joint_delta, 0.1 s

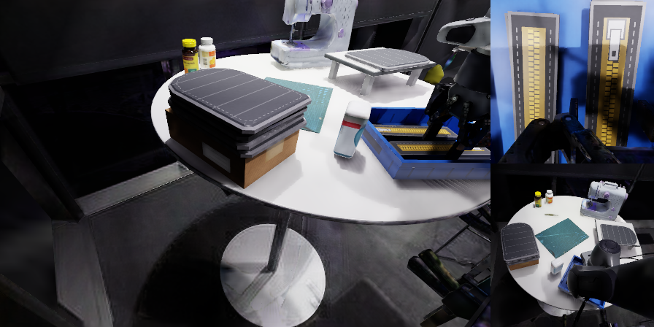R joints -13 -1 11 -157 3 155 -63, 397 -11 30, 0 1 -100, -87 50 0, 61. Camera 289 508 273, 64 -44 -63, -54 -84 4

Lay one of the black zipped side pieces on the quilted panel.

R498500502500500500500496
